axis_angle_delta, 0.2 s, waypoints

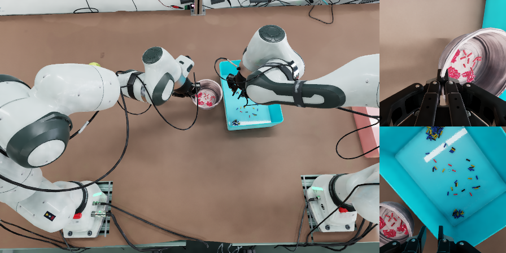R 385 -136 183, -3 9 -100, -59 -81 -5, 22. L 418 47 113, 2 -35 -94, 6 -93 35, 6. Camera -20 55 1069, 30 1 -96, -3 -100 -2

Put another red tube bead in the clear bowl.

right position: -1.1 -4.3 -6.9; rotation: -0.66 -0.20 0.73 7.8; gripper: 2.2
left position: 0.0 0.0 0.0; rotation: -0.97 0.13 0.21 0.1; gripper: 0.0
